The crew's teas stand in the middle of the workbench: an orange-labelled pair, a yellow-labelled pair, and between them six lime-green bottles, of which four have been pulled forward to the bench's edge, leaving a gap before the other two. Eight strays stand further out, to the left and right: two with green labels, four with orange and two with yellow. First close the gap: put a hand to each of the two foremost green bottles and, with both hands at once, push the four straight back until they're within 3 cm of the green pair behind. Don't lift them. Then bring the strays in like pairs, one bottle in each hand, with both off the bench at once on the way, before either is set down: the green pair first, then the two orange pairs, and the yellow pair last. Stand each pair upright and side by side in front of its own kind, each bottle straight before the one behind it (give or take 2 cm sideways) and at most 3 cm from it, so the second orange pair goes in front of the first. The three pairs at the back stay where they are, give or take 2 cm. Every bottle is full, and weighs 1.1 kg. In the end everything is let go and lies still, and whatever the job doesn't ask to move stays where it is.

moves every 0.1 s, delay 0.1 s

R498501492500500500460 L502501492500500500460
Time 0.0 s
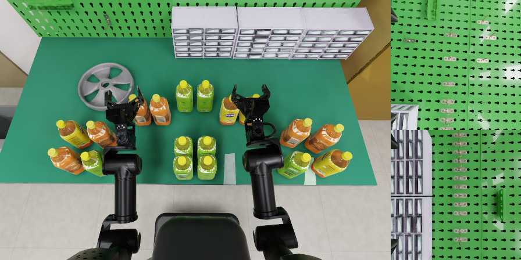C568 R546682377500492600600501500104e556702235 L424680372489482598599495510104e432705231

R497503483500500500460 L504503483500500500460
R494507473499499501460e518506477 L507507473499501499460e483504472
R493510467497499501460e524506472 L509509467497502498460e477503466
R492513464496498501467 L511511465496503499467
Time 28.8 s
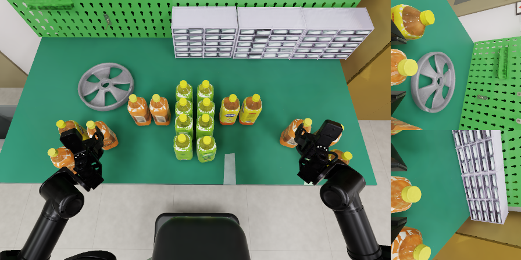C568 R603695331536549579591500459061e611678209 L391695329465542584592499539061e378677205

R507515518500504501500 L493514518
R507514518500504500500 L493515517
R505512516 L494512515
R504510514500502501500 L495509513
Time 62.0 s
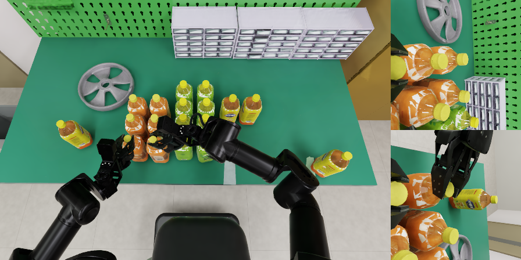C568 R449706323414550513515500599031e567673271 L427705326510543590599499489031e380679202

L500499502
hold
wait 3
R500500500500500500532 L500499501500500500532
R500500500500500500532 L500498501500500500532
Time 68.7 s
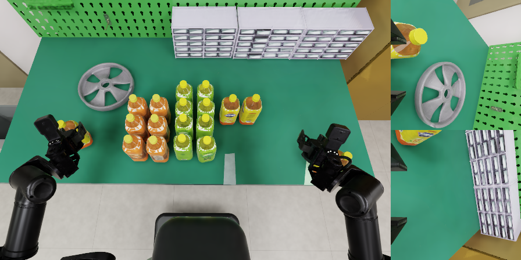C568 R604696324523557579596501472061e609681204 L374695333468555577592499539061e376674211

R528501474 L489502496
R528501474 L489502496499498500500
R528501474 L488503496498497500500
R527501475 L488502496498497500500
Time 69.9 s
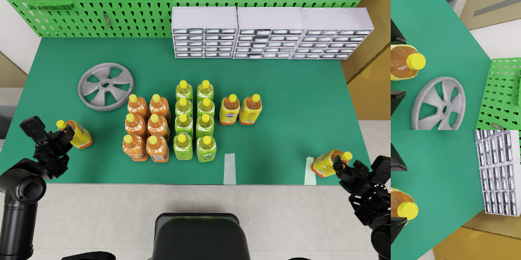C568 R631697300523557579596500472061e606675178 L363696331463557574589499546061e375673209

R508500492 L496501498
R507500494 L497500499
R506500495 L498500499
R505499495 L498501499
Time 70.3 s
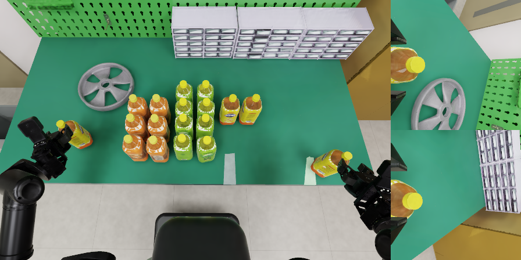C568 R634697297523557579596500472061e605674176 L361696330463557573589499545061e375674209

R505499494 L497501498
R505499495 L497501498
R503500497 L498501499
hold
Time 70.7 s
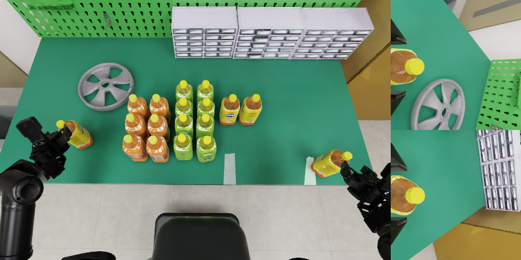C568 R636697295523557579596500472061e605674175 L361695330463557573589499546061e375673209

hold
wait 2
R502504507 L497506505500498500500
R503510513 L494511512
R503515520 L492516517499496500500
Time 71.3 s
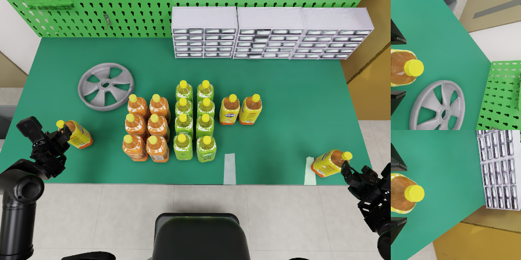C568 R637698296524557579596500471061e605674175 L359697331462557573588499547061e375674210

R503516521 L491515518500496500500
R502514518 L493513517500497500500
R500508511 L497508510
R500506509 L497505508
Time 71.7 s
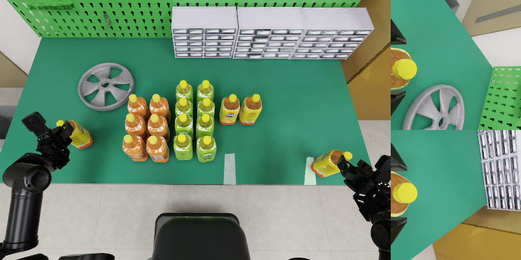C568 R639704303523557579596500471061e608675180 L356703337458557571586500551061e376674216

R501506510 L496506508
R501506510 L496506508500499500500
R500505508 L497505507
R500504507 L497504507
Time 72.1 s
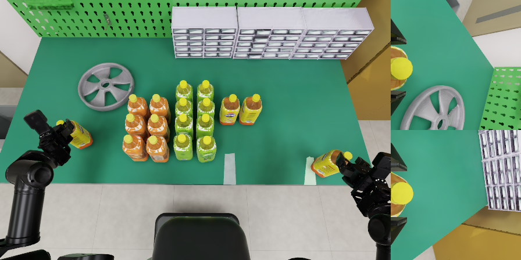C568 R640706306523557579596500471061e609675183 L355705340458557570586500551061e376674218

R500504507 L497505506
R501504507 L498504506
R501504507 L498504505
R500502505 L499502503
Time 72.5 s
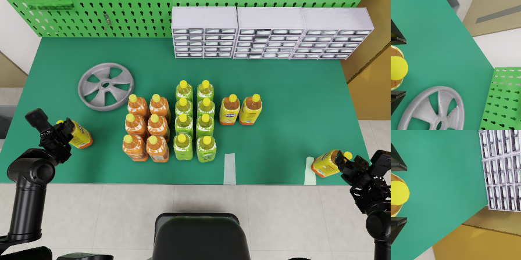C568 R640708308523557579596500472061e609675184 L354707343458557570586500552061e377675220

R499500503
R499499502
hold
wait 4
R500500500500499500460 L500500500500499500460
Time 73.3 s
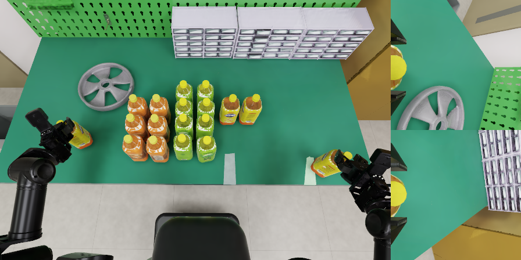C568 R640708309523557579596500472061e610675185 L354707343458557570586500552061e377675221

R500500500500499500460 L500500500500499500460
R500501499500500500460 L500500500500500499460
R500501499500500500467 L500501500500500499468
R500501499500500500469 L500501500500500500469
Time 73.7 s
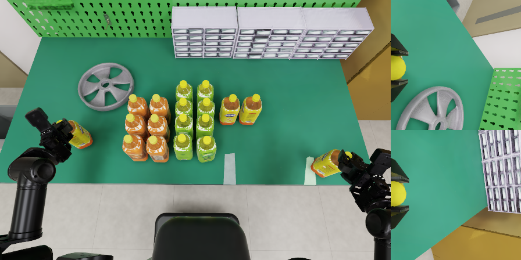C568 R640708309522557579596500472031e610675185 L353707343457557570585499552031e377675221

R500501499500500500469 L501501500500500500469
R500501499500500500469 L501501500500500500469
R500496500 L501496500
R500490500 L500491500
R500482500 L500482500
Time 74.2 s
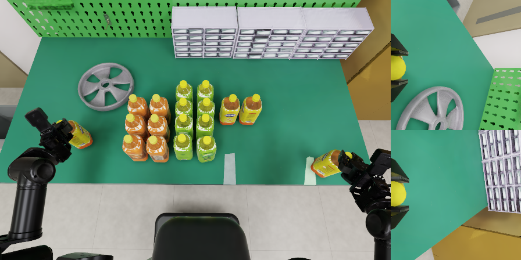C568 R640708309522557579596500472031e610675185 L354707343458558570585499552031e377675221

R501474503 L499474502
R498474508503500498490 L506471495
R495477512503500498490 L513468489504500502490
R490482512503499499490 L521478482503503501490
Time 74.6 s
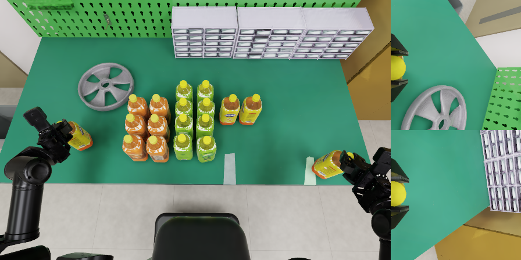C568 R639705308522559577596500472031e611674186 L356703340458560569585500552031e376674219

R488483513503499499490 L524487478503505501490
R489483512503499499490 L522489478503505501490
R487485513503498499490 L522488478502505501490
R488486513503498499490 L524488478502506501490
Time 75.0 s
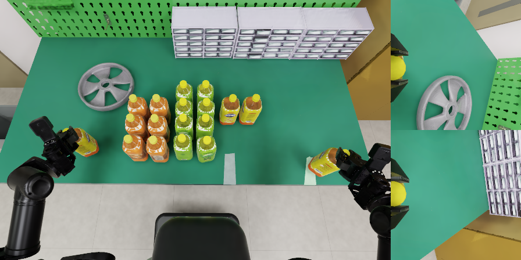C568 R634703310521560577596501473031e611674188 L367702331464560572589499546031e377676210

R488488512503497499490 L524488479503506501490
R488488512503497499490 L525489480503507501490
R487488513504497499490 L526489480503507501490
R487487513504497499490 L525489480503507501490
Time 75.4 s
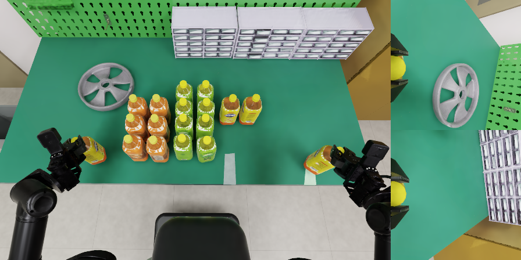C568 R630703313519560578597501476031e612675190 L378701321471560575593499537031e379677201

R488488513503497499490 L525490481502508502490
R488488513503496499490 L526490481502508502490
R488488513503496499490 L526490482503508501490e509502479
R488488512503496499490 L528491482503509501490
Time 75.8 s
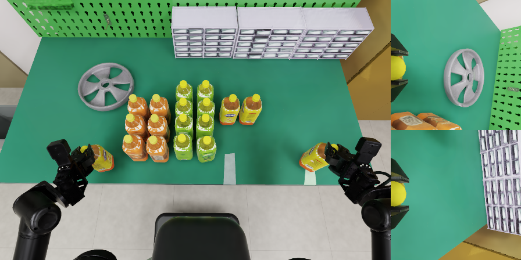C568 R625703316515560579598500481031e612674192 L389701313480559578597499525031e382678192

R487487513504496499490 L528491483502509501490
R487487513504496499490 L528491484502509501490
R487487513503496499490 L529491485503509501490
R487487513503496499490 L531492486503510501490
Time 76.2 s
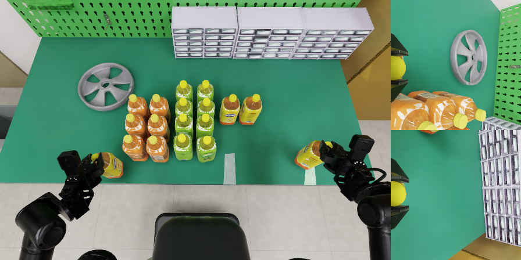C568 R620703318511559580599500486031e613674194 L401701305491559580599499512031e385677184

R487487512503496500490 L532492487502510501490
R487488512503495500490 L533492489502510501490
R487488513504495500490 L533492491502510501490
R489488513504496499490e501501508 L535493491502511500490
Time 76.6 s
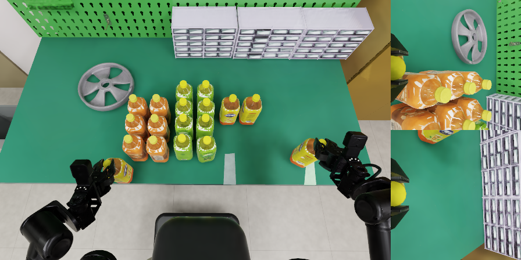C568 R614702321506560580600501492031e614673196 L414700299502559581600499498031e387676179

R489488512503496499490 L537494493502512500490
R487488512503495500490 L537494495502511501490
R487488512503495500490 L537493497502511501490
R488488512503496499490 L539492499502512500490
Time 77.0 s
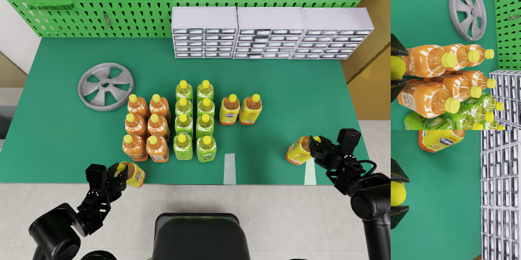C568 R609703323501559580600501499031e615673199 L428700295514559579599499483031e385675179

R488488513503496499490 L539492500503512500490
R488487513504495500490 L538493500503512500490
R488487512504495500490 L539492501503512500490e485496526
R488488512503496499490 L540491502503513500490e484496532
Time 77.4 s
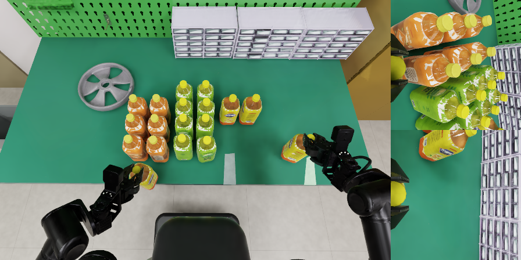C568 R604703326496559580600501505031e616671201 L443701294527559576595499468031e382675186

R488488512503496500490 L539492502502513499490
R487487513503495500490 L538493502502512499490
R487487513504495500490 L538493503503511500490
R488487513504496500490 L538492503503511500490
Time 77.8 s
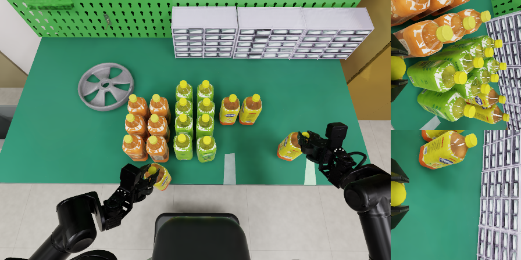C568 R599703328490560580599501511031e617670204 L458700293539559570588498452031e378674199

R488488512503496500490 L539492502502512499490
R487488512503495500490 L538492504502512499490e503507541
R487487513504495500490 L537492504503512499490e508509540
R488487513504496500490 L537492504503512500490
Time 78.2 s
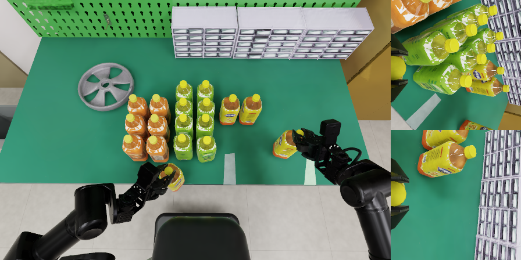C568 R594703331485559579598501518031e618669207 L473701292551559563579498438031e379678214

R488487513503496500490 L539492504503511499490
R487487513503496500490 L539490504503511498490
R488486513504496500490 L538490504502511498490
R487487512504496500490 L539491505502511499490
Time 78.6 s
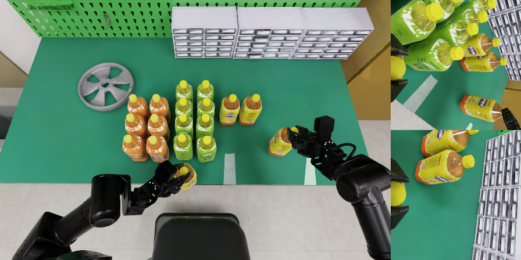C568 R589703333481559578597501523031e618668211 L487701292560559554568498426031e386684227

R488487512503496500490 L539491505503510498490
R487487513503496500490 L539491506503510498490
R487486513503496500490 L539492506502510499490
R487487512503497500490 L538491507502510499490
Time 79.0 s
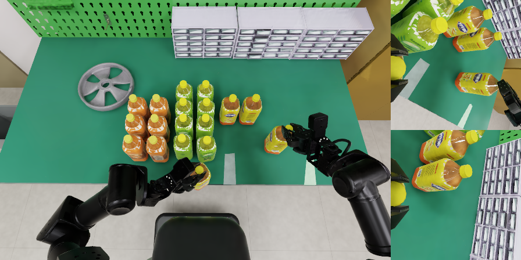C568 R584703336477559577596501528031e618668214 L501701293567559544556499417031e396688239

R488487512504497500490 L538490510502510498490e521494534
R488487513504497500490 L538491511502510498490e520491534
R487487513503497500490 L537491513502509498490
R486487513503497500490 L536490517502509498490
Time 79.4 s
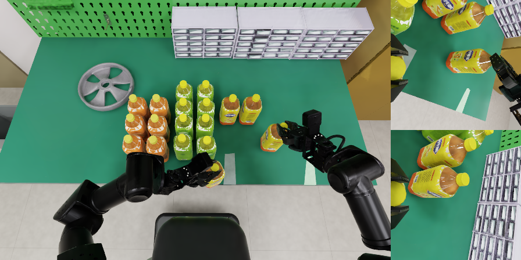C568 R579703338474560576595501532031e618668218 L516701295573559534543498410031e405687252

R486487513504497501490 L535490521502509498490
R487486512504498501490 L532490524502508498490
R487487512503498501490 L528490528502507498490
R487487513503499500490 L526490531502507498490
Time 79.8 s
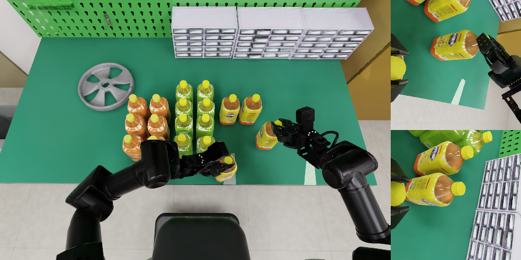C568 R574703341471559575593501536031e616670222 L528701302577559524531498405031e414683262

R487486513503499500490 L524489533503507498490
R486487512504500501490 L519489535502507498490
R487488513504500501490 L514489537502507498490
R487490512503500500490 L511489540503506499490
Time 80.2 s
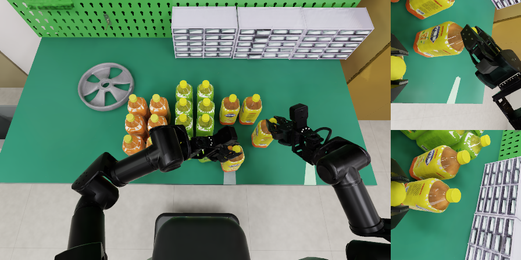C568 R569703343470559575593501537031e614672226 L536701313580559515521497402031e419676271

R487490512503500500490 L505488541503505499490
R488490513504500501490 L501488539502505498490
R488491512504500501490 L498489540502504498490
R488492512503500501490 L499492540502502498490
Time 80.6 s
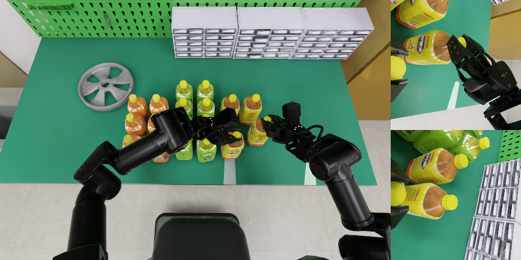C568 R564704346470559575593501537031e611674230 L536701327580559509513497401031e423669276

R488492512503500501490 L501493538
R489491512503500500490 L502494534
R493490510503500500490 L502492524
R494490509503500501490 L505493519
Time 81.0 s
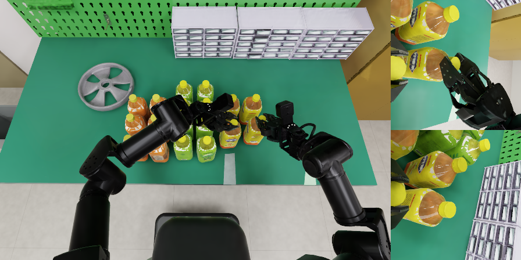C568 R560706348470560574593501537031e608676233 L535703341580559508512497401031e428665279

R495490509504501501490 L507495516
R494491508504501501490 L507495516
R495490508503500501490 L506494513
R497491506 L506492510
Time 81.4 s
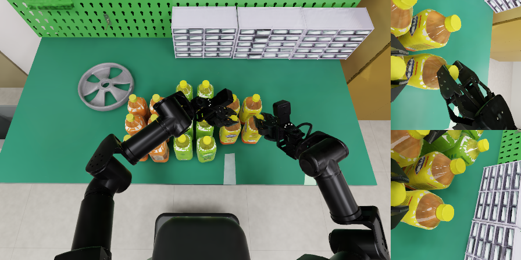C568 R558707349470559575593501537031e607677234 L536706346580559508512497401031e433664281

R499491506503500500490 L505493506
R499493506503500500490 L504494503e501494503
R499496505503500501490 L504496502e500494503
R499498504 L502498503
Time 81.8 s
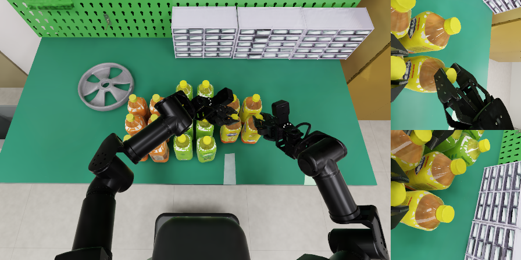C568 R558708350470559575593500537031e607678234 L537707347581558508512498401031e434663281

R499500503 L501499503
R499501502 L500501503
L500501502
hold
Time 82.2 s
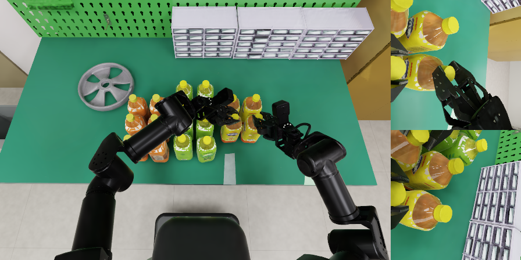C568 R558708351470557576593500537031e606678234 L538707348582557508511498401031e434663281

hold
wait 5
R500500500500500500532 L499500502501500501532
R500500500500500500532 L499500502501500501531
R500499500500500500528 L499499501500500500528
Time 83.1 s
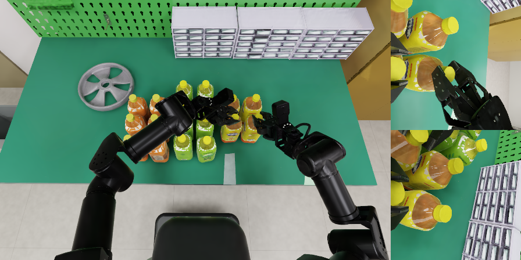C568 R558708351470557576593500537042e606678234 L538707348582557509511499401042e435663281

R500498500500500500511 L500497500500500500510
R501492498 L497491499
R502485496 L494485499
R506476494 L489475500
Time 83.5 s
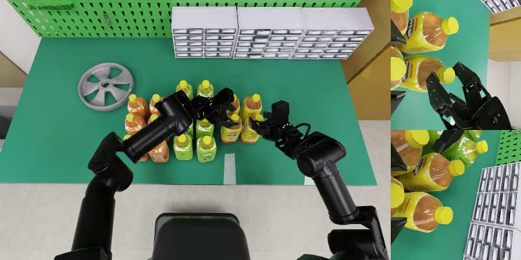C568 R557707350469557576593501537061e607678233 L537706348581558509511499401061e433662281

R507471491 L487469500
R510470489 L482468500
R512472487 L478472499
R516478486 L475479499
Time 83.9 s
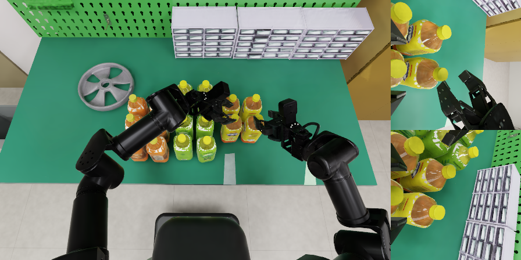C568 R559697345469557576593501537061e610675232 L531695347581558509512499401061e427658282

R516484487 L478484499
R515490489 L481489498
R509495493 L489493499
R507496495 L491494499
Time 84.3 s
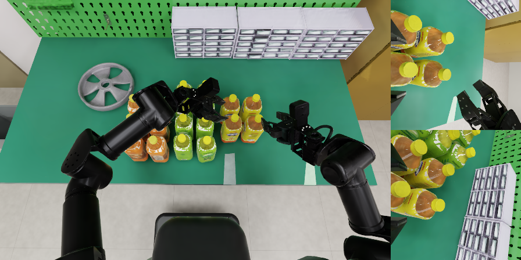C568 R565691341469557576593501537061e613672228 L523690347581557509512499401061e419656281

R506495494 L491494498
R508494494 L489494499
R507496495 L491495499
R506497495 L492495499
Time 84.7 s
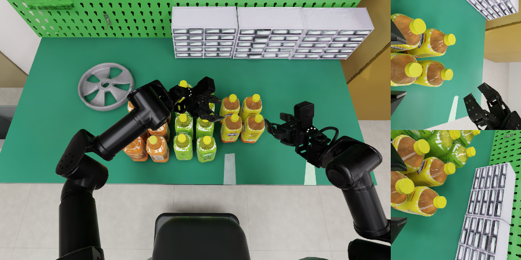C568 R567690339469557576593501537061e615670226 L520689347581557509512499401061e417656281

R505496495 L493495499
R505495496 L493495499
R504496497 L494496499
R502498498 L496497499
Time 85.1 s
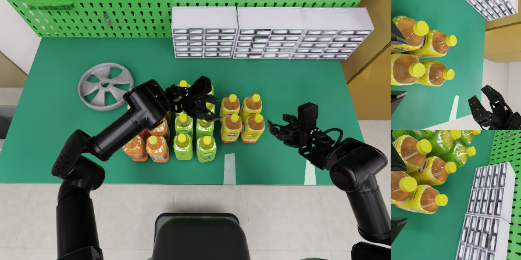C568 R569688337470557576593501537061e616669224 L517688346581557509512499401061e415655280

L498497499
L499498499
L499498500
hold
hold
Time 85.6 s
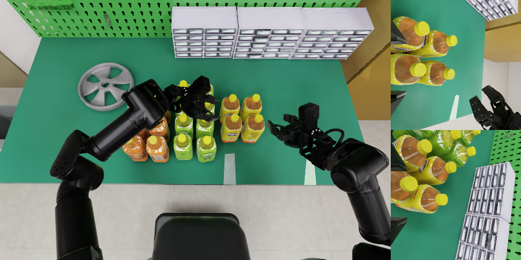C568 R569688337470557576593500537061e616669223 L516687346581557509512499401061e414655280

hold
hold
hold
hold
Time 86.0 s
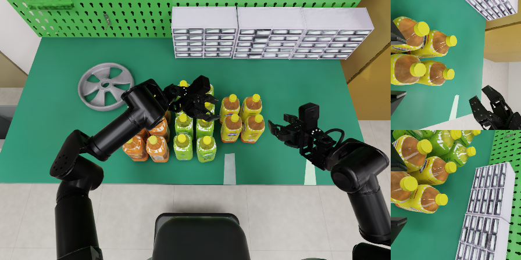C568 R569688337470557576593500537061e616669223 L516687346581557509511499401061e414655280

hold
hold
hold
hold
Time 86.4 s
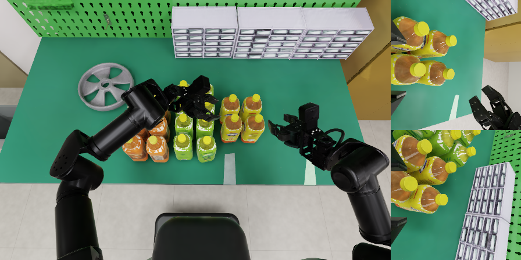C568 R569688337470557576593500537061e616669223 L516687346581557509511499401061e414655280

hold
hold
hold
hold
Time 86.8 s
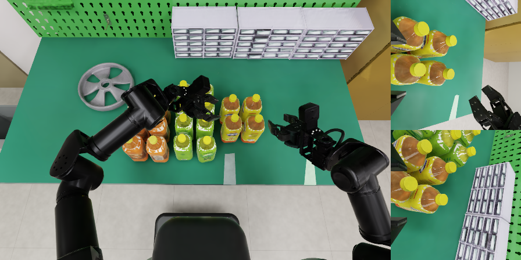C568 R569688337470557576593500537061e616669223 L516687346581557509511499401061e414655280

done
